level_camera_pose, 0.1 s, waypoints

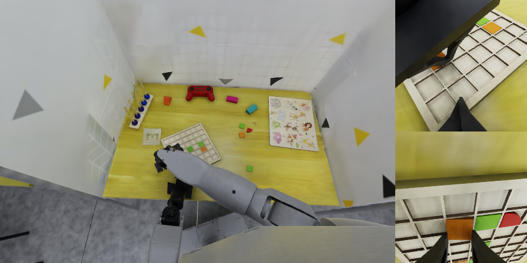R -75 860 280, 20 95 26, -44 -15 88, 24. L -64 864 202, 18 51 84, 98 1 -21, 0. Base. Head -17 64. Camera 886, -1 90 44, 100 1 0
R481715320520595526456485588024 L484716300518551584598501479000 B500500500 E500500

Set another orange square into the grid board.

R481715320519595526456484588031 L484716300518552583598501479000
